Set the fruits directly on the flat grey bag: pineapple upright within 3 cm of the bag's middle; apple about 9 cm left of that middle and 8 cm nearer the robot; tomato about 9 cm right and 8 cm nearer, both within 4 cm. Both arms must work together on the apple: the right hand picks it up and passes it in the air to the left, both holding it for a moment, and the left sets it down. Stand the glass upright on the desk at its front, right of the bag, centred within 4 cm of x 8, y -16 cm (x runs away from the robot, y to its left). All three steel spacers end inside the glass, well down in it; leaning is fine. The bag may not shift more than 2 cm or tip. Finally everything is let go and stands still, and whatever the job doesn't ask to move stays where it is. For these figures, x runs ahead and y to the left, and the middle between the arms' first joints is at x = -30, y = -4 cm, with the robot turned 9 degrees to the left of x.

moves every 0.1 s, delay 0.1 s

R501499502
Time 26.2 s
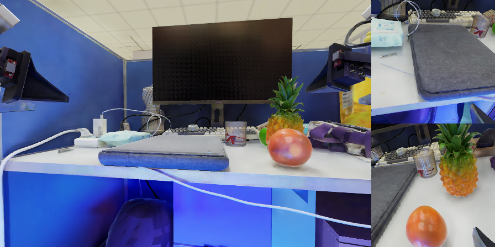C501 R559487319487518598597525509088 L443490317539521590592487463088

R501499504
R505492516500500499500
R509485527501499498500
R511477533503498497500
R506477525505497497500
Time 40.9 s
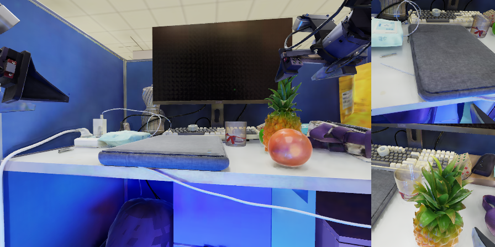C501 R565473352490532594599502510086 L443490317539521590592487463088

R511505500500501500500
R509505500
R508506500
R507505501
R506506503
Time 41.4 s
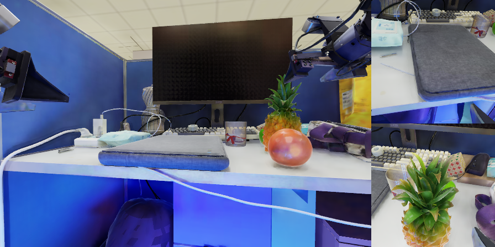C501 R569474352490532594600502509086 L443490317539521590592487463088

R506506503
R505505502
R503503501
R501503500
R501503500
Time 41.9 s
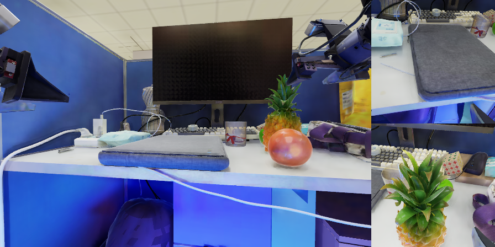C501 R571475353490532594600502510086 L443490317539521590592487463088

R501503500
R501503500
R500502500
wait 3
R500502504
R499504509
R497506521
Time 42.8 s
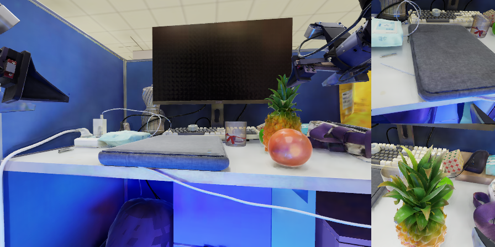C501 R571477354490533594599502510086 L443490317539521590592487463088

R496505532
R496505535
R497502527
R498501523
R499501522
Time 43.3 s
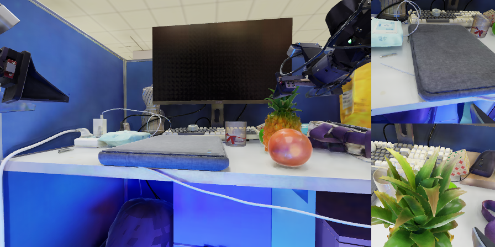C501 R569482367490534593599501510086 L443490317539521590592487463088

R500501520
R500500516
R500499513
R499499510
R500499509
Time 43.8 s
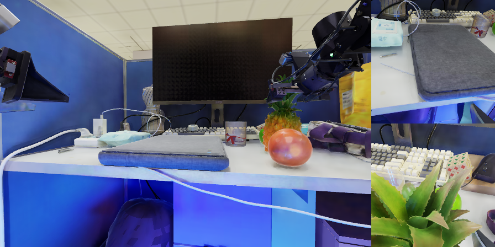C501 R569484374490534594599501510086 L443490317539521590592487463088

R500499509
R500499509
R500499509
R500498506
R501497503
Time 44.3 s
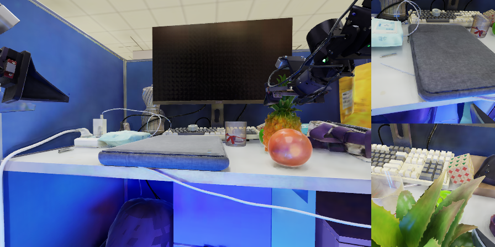C501 R568485378490534594599501510086 L443490317539521590592487463088

R501496502
R501496502
R501497502
R501497501
R500498501
hold
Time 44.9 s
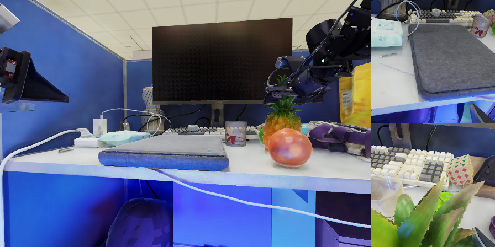C501 R568485378490533594600502510086 L443490317539521590592487463088

hold
hold
hold
hold
R500500500500500500460
R500500500500500500460
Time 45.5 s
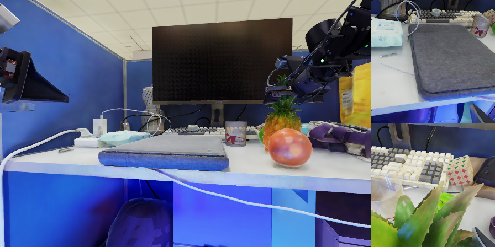C501 R568485378490533594600502510080 L443490317539521590592487463088

R500500500500500500460
R500500500500500500460
R500500500500500500460
R500500500500500500475
R502502499499500499482
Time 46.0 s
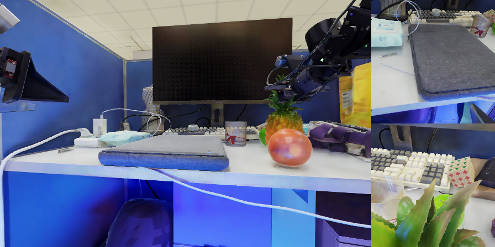C501 R568484379490532594599503510018 L443490317539521590592487463088

R501502499499500500482
R501502499499500500483
R500501499
hold
hold
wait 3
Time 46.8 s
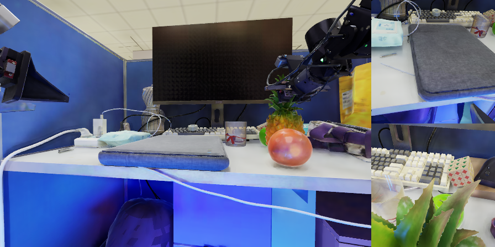C501 R568484379490533594599502510017 L443490317539521590592487463088

R500490500
R499479500
R499481501
R500486502503500500490
R500493502
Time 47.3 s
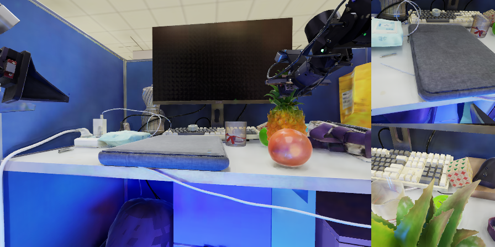C501 R568481378490535593600503509017 L443490317539521590592487463088

R499492502
R499492503503500500490
R500491503503500500490
R499491502503500500490
R499494502
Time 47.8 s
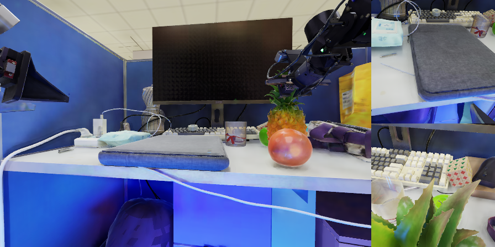C501 R568481378491535593600502509017 L443490317539521590592487463088

R499496501
R499498501
hold
hold
hold
